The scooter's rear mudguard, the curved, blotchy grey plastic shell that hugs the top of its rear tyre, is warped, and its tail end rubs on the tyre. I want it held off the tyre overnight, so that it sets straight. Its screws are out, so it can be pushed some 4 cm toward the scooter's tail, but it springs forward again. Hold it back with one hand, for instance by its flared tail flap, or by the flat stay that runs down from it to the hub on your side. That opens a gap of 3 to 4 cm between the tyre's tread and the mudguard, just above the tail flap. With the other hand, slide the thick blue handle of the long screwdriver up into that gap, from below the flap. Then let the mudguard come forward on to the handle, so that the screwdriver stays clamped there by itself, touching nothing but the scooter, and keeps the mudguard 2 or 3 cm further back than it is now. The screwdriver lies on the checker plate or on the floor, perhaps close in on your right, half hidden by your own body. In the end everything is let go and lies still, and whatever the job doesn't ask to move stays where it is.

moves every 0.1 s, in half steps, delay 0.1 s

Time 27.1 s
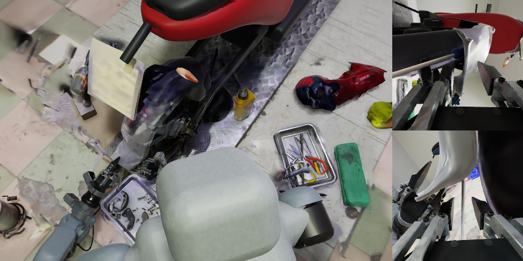C564 R435789355405501530527549583031e584762295 L427776353558470575478405479036e383728238

R569494480 L473516464493500506500
R562492470 L472512462493500506500
R541492469 L484506473495500504500
R530482475 L494494481496500501500
R525472478 L498482484496502501500
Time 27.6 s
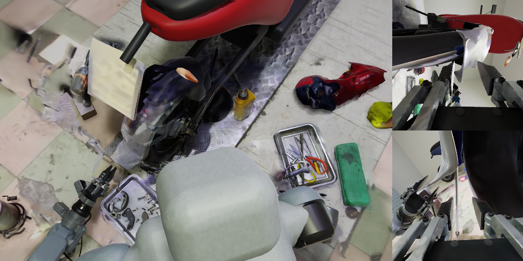C564 R447788352405502531528549583031e595758291 L422778346559476577482403483036e381723234

R523472479 L498482484
R517476480 L499482488498500501500e494480481
R513480482 L501486489e497484482
R510484485e513494486 L500486492498500501500
R508488483e508496485 L502488493
